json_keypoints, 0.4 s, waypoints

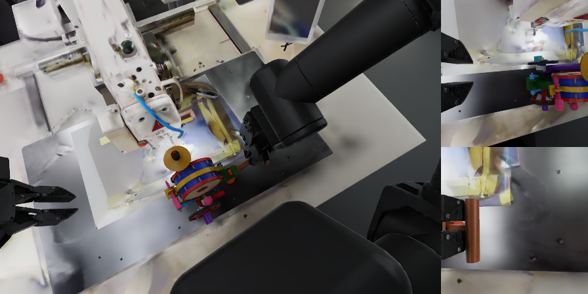R 308 -183 98, 4 1 -100, -100 1 -4, 12. L 370 259 233, -7 -47 -88, -100 9 3, 27. Camera 137 14 757, 35 -19 -92, -47 -88 0
{"right": {"points": [302.8, -184.4, 217.8, 324.1, -183.5, 98.6, 291.9, -183.3, 97.3]}, "left": {"points": [378.0, 315.2, 338.3, 346.4, 260.8, 233.4, 393.0, 256.6, 232.1]}}

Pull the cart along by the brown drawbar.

{"right": {"points": [307.7, -346.7, 218.3, 326.0, -345.5, 98.9, 299.1, -345.7, 97.8]}, "left": {"points": [378.3, 315.2, 338.5, 346.3, 260.8, 233.7, 393.7, 256.5, 232.3]}}
